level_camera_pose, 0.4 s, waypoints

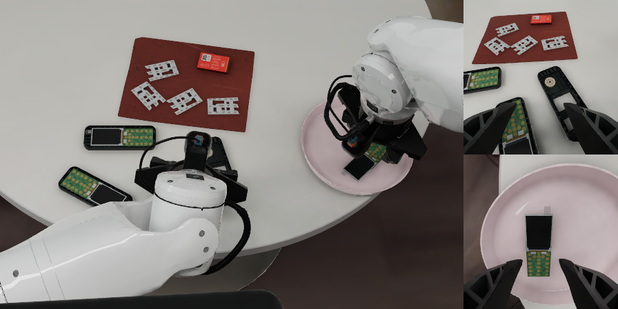R 289 814 537, 14 98 15, -71 0 71, 41. L 10 815 482, 4 72 69, 99 5 -11, 54. Camera 853, 7 85 53, 100 -8 0
R572704384514598515429500571041 L503704370504572569599505489054

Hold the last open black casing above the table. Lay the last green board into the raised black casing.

R572704384514598515429500571040 L515704363479570568595500530054
